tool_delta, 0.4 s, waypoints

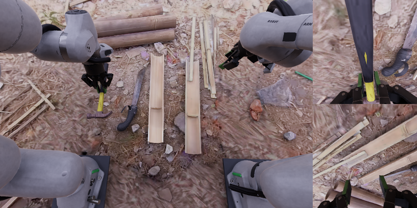R 284 613 447, -29 94 18, -52 0 -86, 60. L -255 732 373, 1 94 -34, 100 0 1, 25. Camera 867, 0 92 38, 100 0 0

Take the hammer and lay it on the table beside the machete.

R500500500 L522484573501500504475
